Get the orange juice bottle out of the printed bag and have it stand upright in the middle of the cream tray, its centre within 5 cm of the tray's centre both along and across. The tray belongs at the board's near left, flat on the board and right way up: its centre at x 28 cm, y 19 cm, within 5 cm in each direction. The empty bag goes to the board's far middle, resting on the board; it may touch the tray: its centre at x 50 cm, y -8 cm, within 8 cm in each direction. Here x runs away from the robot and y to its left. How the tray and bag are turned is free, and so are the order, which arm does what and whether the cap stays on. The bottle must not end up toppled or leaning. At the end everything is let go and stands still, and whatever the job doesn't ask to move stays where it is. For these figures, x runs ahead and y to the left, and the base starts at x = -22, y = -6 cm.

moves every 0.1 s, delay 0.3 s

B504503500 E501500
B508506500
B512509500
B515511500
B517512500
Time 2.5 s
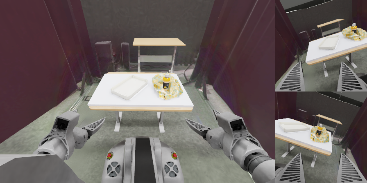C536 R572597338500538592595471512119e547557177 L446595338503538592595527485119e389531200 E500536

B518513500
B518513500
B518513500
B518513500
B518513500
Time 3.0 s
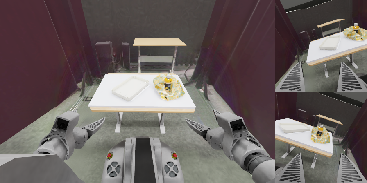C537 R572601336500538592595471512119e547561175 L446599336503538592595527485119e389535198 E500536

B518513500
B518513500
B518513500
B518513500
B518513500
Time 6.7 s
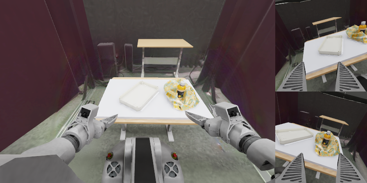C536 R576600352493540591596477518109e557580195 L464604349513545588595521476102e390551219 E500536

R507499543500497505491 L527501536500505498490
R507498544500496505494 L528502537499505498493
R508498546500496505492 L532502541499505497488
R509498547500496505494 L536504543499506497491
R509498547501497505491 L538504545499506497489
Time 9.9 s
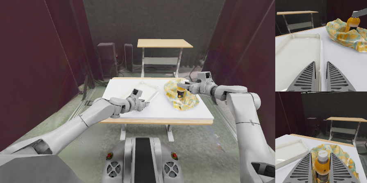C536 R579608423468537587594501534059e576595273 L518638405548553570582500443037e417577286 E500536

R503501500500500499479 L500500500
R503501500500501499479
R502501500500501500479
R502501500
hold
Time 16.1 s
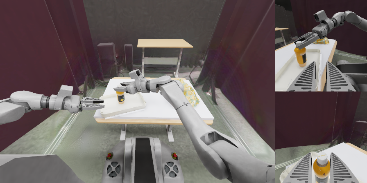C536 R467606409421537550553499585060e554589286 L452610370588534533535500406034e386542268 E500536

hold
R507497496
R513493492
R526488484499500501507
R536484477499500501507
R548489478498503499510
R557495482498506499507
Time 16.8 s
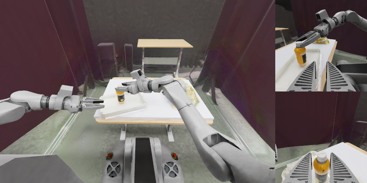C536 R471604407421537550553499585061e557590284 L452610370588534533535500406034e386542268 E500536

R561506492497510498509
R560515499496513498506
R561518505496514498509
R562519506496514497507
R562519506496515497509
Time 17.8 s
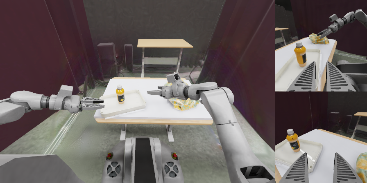C536 R530610405447546571581502559088e571597268 L452610370588534533535500406034e386542268 E500536

R555517505497513498507
R548515505497511498505
R534511503498508498505
R524506503499506499500
R513503502499504500500
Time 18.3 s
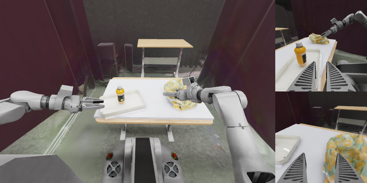C536 R560618409467552579592501538099e572597266 L452610370588534533535500406034e386542268 E500536

R506501501
R503499501
R503498501
R503498501
R503498501
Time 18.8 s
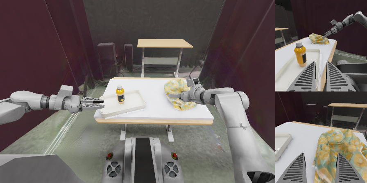C536 R567621409473555579595501532102e572597267 L452610370588534533535500406034e386542268 E500536

R502498501
R501498501
R501498501
hold
hold
hold
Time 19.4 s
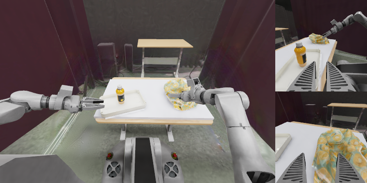C536 R568621410474555580595501531102e572597267 L452610370588534533535500406034e386542268 E500536

R499506504
R498512507
R495521511
R492526514501499500500
R492527515
R492527515
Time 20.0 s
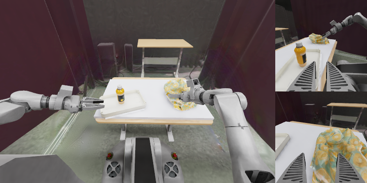C536 R569624412474555580595500530102e571597267 L452610370588534533535500406034e386542268 E500536

R492521513
R492516510
R494508505500498500460
R495502501500498500460
R495500500501499500460
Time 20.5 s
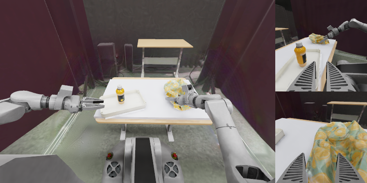C536 R567636418474554580595500531102e568597270 L452610370588534533535500406034e386542268 E500536

R495500500500499500460
R495501499500499500460
R496502499500499500460
R497501500
R498501499
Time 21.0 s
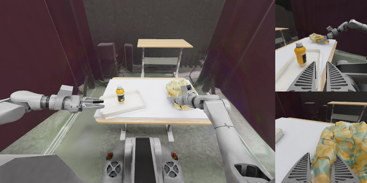C536 R566637419474554580595500531071e568596270 L452610370588534533535500406034e386542268 E500536

R498501499
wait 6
R494494504
R488489508
R475481519500499500490
R466478527500498500490
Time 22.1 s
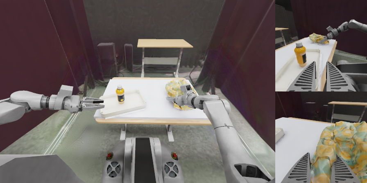C536 R565637419473554580595500532071e567596271 L452610370588534533535500406034e386542268 E500536

R457482534
R452488539501499500490
R446493540501498500490
R447494541501498500490
R453501536501498500490
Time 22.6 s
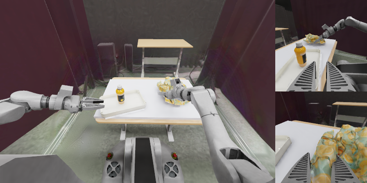C536 R547632429470555578593500536070e561592281 L452610370588534533535500406034e386542268 E500536

R459507532501498500490
R472509523
R482505516
R492501509
R497497505
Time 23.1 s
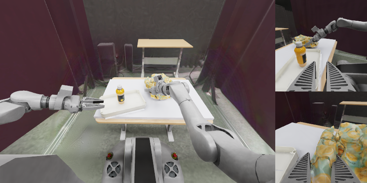C536 R523636445467555577592501539070e550581295 L452610370588534533535500406034e386542268 E500536

R500496504
R501496503
R501496503
R501496503
R501496502
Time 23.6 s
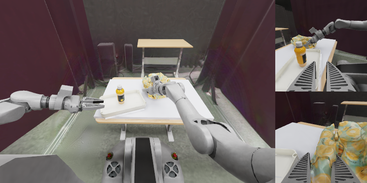C536 R519638447466555577592501540070e548578298 L452610370588534533535500406034e386542268 E500536

R500498501
hold
hold
hold
hold
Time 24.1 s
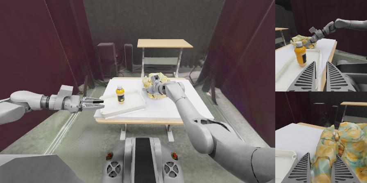C536 R519637448467554577592500539070e548578298 L452610370588534533535500406034e386542268 E500536

R501499500500499500536
R501497500500499500536
R501490497501500500531
R502483494502500501507
R504476486504499502500
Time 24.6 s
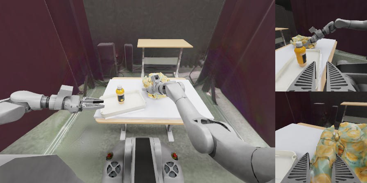C536 R519636448466554577592500540087e548578297 L452610370588534533535500406034e386542268 E500536

R507467482505499502500
R509465480505500501500
R510465480505500501500
R507476484504499501500e509512484
R506486489
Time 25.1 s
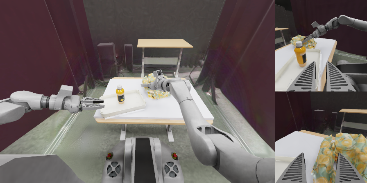C536 R521620444464547581592501540105e550583292 L452610370588534533535500406034e386542268 E500536

R503496493
R500501496
R499504497
R498504497
R498504497
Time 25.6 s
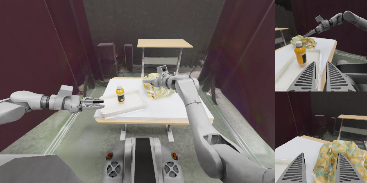C536 R524609440464542583592500540105e552587286 L452610370588534533535500406034e386542268 E500536

R499502498
hold
hold
hold
hold
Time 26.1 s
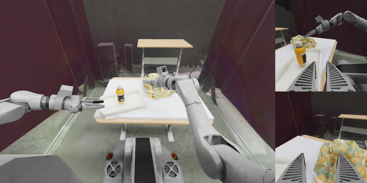C536 R524610439463543583591500540105e552588286 L452610370588534533535500406034e386542268 E500536

hold
hold
hold
hold
hold
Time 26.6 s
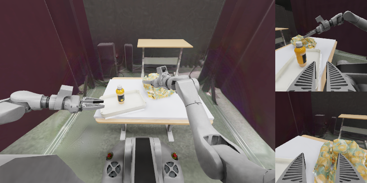C536 R524610439463543583591500541105e552588286 L452610370588534533535500406034e386542268 E500536

hold
hold
hold
hold
hold
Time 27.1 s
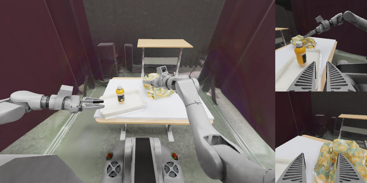C536 R524610439463543583591500541105e552588286 L452610370588534533535500406034e386542268 E500536

done
